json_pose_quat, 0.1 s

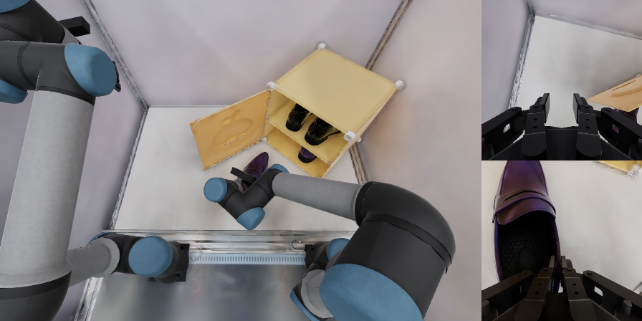R 259 -15 91, 30 -40 -87, -53 -82 20, 6. L 411 396 527, 32 -3 -95, 17 -98 9, 30. Camera -79 8 960, 50 2 -87, 1 -100 -2
{"right": {"position": [0.259, -0.015, 0.091], "rotation": [0.160, 0.934, -0.250, 0.201], "gripper": 0.006}, "left": {"position": [0.411, 0.396, 0.527], "rotation": [0.032, 0.982, 0.092, 0.159], "gripper": 0.030}}

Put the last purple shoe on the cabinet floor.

{"right": {"position": [0.261, -0.014, 0.103], "rotation": [0.165, 0.933, -0.249, 0.202], "gripper": 0.000}, "left": {"position": [0.411, 0.396, 0.526]}}
